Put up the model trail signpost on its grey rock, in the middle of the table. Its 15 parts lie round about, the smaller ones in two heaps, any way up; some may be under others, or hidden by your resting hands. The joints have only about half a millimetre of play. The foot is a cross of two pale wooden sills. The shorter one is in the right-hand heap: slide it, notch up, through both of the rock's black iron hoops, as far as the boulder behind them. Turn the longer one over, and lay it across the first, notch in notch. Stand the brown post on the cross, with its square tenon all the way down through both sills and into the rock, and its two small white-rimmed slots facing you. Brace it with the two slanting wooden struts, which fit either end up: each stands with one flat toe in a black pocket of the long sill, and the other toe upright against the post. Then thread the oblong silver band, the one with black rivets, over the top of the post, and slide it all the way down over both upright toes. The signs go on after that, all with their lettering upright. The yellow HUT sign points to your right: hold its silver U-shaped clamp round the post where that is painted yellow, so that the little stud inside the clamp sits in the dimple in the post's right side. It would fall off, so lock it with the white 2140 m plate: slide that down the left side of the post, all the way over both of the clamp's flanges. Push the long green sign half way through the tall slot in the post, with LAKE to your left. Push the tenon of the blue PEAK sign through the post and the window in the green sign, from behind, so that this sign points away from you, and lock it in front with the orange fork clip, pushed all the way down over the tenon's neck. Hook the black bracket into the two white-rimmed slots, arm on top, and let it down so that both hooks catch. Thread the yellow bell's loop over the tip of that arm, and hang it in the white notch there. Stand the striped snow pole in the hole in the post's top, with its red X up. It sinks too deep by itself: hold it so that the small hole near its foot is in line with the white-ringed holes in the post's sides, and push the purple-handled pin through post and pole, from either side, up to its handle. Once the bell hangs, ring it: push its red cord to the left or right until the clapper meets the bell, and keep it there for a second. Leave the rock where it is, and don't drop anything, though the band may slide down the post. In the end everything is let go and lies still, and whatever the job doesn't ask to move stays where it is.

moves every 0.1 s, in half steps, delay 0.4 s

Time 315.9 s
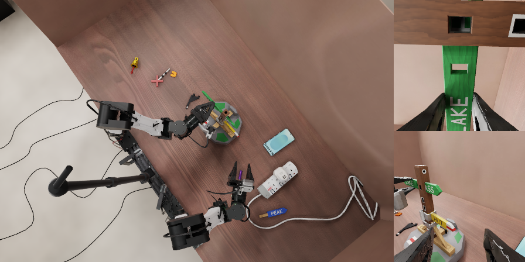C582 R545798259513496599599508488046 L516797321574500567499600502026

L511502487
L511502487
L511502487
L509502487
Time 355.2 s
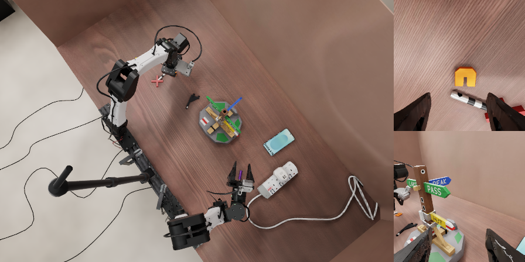C582 R544798258513495599599508488049 L470842373501600503466503406055

L485530491
L483530491
L481530489
L483530489
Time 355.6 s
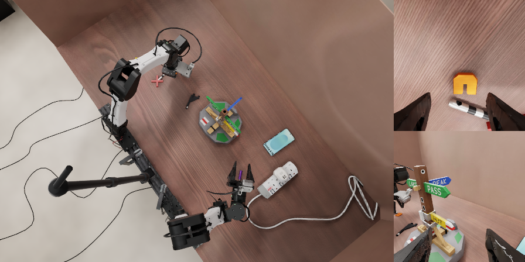C582 R544798258513495599599508488049 L469846373501600502466502406055

L483530489
L483528491
L481524489
L483520491
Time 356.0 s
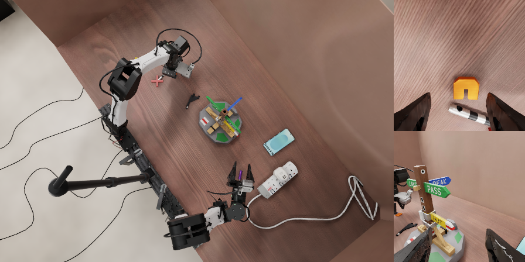C582 R544798258513495599599508488049 L470848373501600502465502406055

L483518489
L483516491
L483516491
L483516491
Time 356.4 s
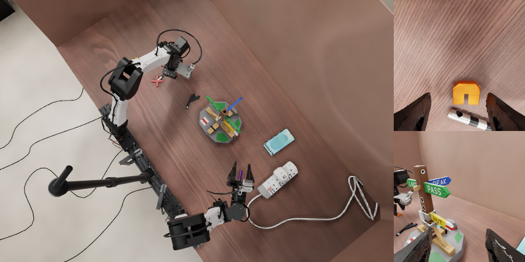C582 R544798258513495599599508488049 L470850373501600502465502406055

L488512493
L494508496
L496504498
hold
hold
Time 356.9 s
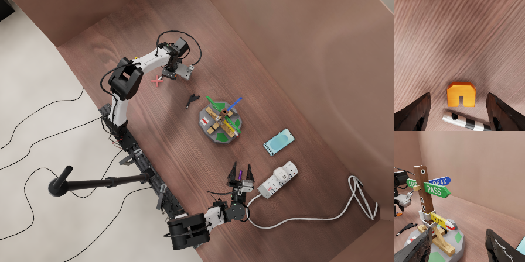C582 R544798258513495599599508488049 L469851372500600501465501406055

hold
hold
L498500500500498500462
L498500500500498500462
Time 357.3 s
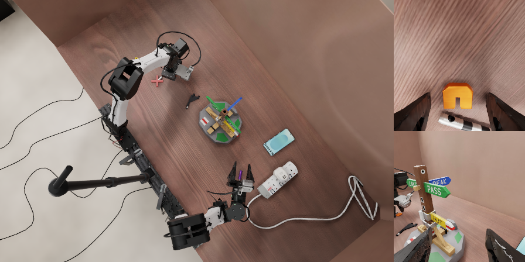C582 R544798258513495599599508488049 L468852371499600500465500406055

L498500496500500500481
L500500496500500500491
L500500496500500500491
L500500496500500500491
L500500496
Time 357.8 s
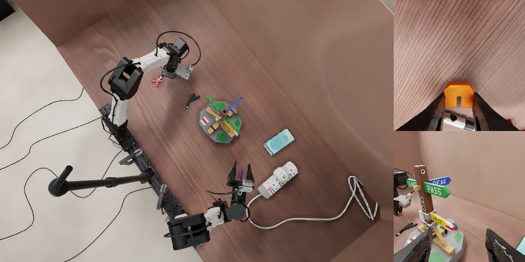C582 R544798258513495599599508488049 L468852372500600501465501406027

L500500496
L500500496
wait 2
L514472507506500496490
L531442516511502489490
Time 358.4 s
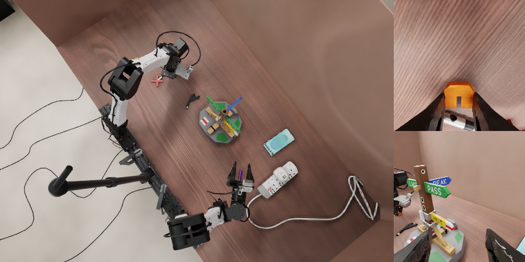C582 R544798258513495599599508488049 L468852372500600501465501406027

L531428518513502489490
L533416516514502491490
L546394528525500487490
L554382537533498486490
L564376542545494483490
L571376548553492483490
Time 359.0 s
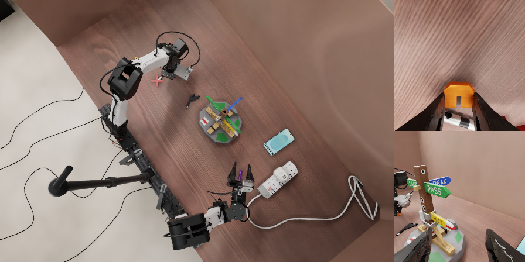C582 R544798258513495599599508488049 L467851370499600500465499406027

L568392538553490483490
L566404534553488481490
L568400532553486477490
L568396526553486473490
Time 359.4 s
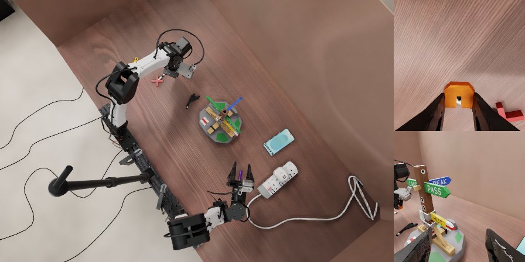C582 R544798258513495599599508488049 L473840371501599510465510407027

L565392518550486469490
L563388513548484467490
L558384507546484465490
L556380503544482461490
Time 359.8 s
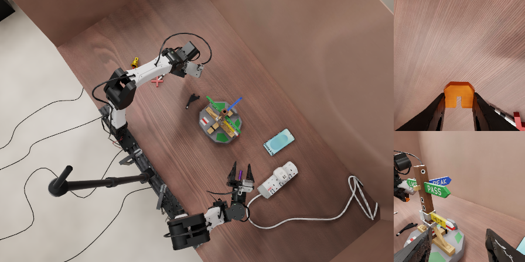C582 R544798258513495599599508488049 L484831375510594534469535412027

L550376495542482460490
L548370491540480458490
L541368484537480454490
L537366482535480452490
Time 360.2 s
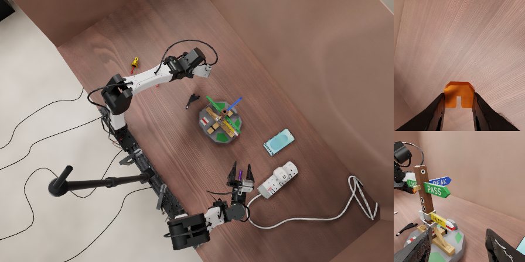C582 R544798258513495599599508488049 L495819376522581554479558421027

L527366476531480450490
L523366473529480448490
L514366467525480447490
L508368463523480447490
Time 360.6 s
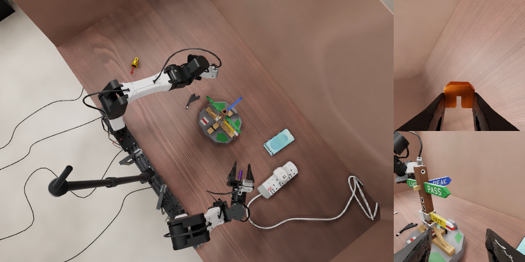C582 R544798258513495599599508488049 L505806373533564569496574433027

L500368462519480445490
L496370460517482443490
L489398475514484457490
L485428489508488471490
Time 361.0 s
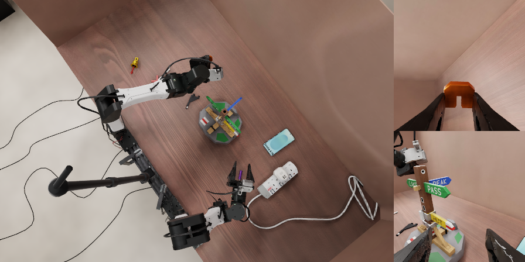C582 R544798258513495599599508488049 L511792367542546579518581444027

L484450499505490484490
L488456499503492486490
L492452498503494486490
L492452498503496486490
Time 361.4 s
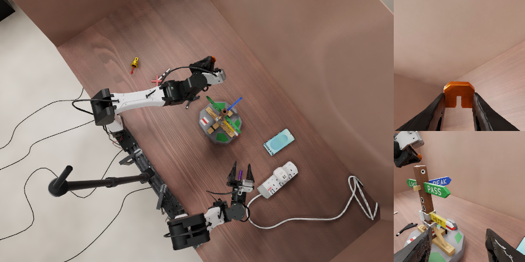C582 R544798258513495599599508488049 L513779362546530584538579451027

L494456496503498488490
L498460496503498490490
L502470498504498492490
L504480502
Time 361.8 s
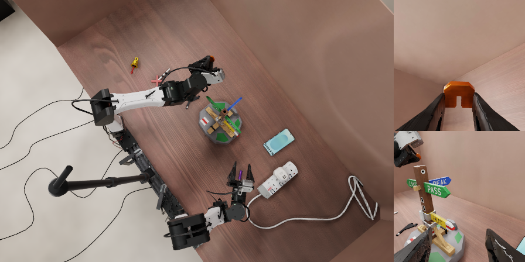C582 R544798258513495599599508488049 L511779362544529585540578453027

L504488502
L502494502
hold
hold
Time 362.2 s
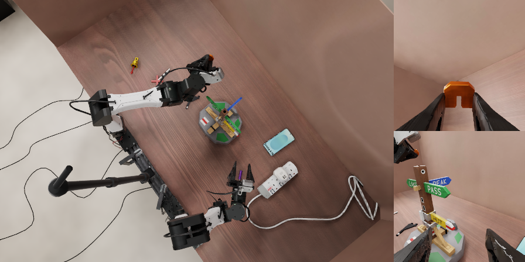C582 R544798258513495599599508488049 L511774362544526586544577454027

hold
hold
L499476484501498486490
L498450468504496470490
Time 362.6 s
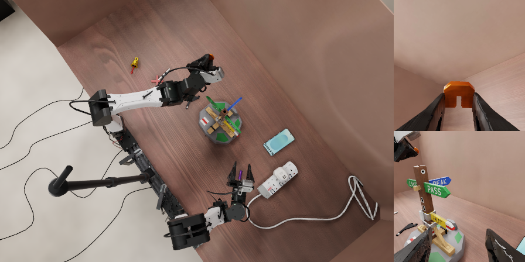C582 R544798258513495599599508488049 L511773362544525586545577455027

L491434454504494458490
L479432451503492454490
L473452449498492456490
L475480447494492460490
L495530444490498472490
L513568443487502483490
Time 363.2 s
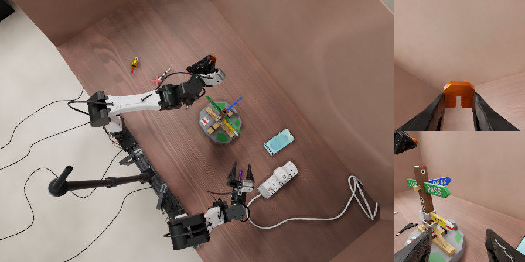C582 R544798258513495599599508488049 L512763356547513587559568457027

L525590443485506491490
L524582457488504497490
L523586453488508495490
L523592443486510493490
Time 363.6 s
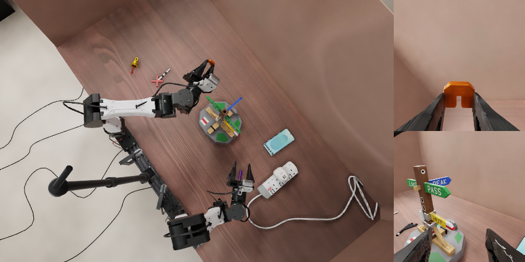C582 R544798258513495599599508488049 L511753346549501587576549457027

L522596431485514491490
L520596427483514489490
L516598427483514489490
L511590439486512493490
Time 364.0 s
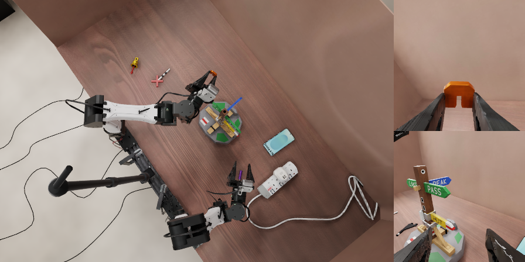C582 R544798258513495599599508488049 L513759338552501585579538451027

L507590444486512495490
L505588444486512495490
L503586442486512495490
L501584446488512499490
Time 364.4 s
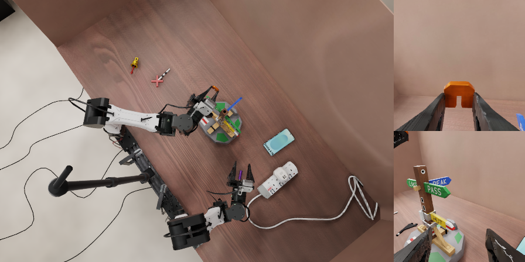C582 R544798258513495599599508488049 L516765325560500580578523442027

L503582454490510501490
L508580458490512501490
L522568461492512500490
L534554462492512498490
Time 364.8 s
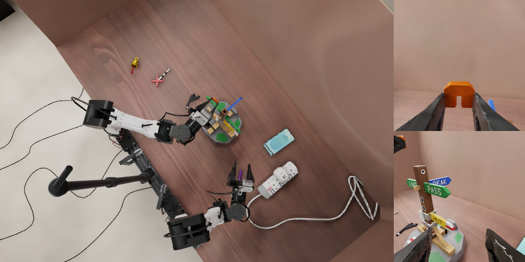C582 R544798258513495599599508488049 L516771316566500575575510435027

L538560466496512500490
L536560472496512502490
L531554478500512506490
L523552487500510508490
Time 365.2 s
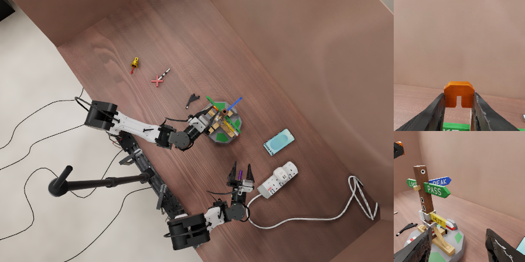C582 R544798258513495599599508488049 L517775309569499572572500431027

L518552491503508510490
L516554495503506510490
L512558499503506512490
L510560501505506514490
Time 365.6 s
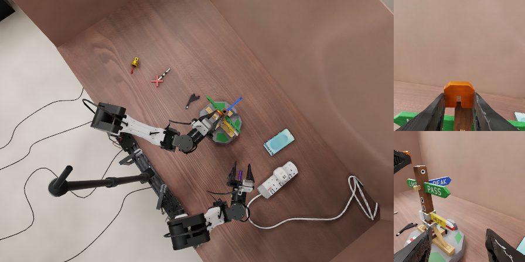C582 R544798258513495599599508488049 L521780306571499570570496429027

L508562504505506514490
L508568504505506518490
L506570504505504520490
L506564504505504518490
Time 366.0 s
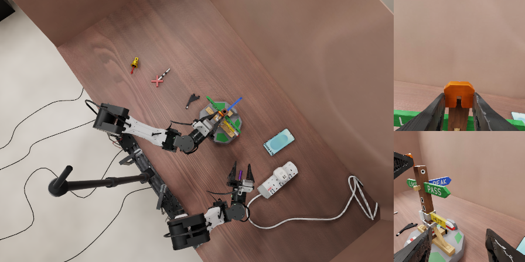C582 R544798258513495599599508488049 L522782306572498569569494428027

L504560504505504518490
L504558504505504518490
L502556504505504516490
L502556504505504516490
